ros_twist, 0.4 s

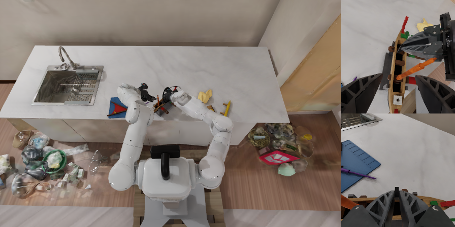R 633 26 166, 60 48 -64, 67 -74 7, 5. L 583 106 204, 32 -57 -76, -64 -72 27, 49. Camera -182 -29 1351, 48 1 -88, -2 -100 -2

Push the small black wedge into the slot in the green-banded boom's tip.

right_twist: {linear: {x: 0.055, y: 0.000, z: -0.020}, angular: {x: -0.10, y: 0.36, z: 0.14}}
right_gripper: {position: 0.000}
left_twist: {linear: {x: 0.051, y: 0.018, z: -0.044}, angular: {x: -0.09, y: -0.42, z: -0.53}}
left_gripper: {position: 0.050}
